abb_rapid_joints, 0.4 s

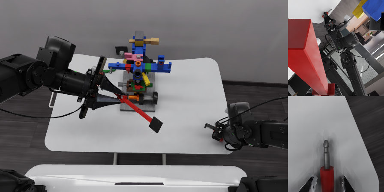R joints 2 84 18 -9 7 26, 208 -318 14, 24 -11 -96, -41 -91 0, 31. L joints -21 80 55 -32 57 -76, 240 52 254, -6 -89 -46, 65 -38 66, 21. Camera 0 -1 700, 48 -2 -88, 1 -100 3
T_ROB_R: MoveAbsJ [2.4,83.7,18.2,-8.8,7.4,25.5], vmax, fine, tool0;
T_ROB_R: g_MoveTo 30.7;
T_ROB_L: MoveAbsJ [-20.7,80.4,55.1,-32.5,56.9,-76.0], vmax, fine, tool0;
T_ROB_L: g_MoveTo 20.9;

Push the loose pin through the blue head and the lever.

T_ROB_R: MoveAbsJ [2.6,84.0,18.6,-9.4,7.2,25.2], vmax, fine, tool0;
T_ROB_R: g_MoveTo 0.0;
T_ROB_L: g_MoveTo 0.0;
